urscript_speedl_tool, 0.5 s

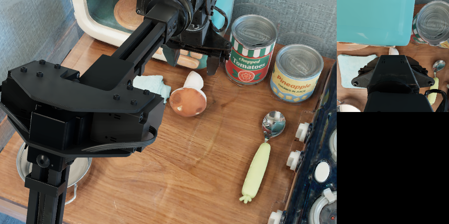R 34 540 460, 5 98 17, 95 0 -30, 48. Camera 614, 0 82 57, 100 0 0

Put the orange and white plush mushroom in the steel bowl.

speedl(in_tool([-0.016, 0.001, 0.067, 0.01, -0.01, 0.00]), a=5)
rq_move(27)
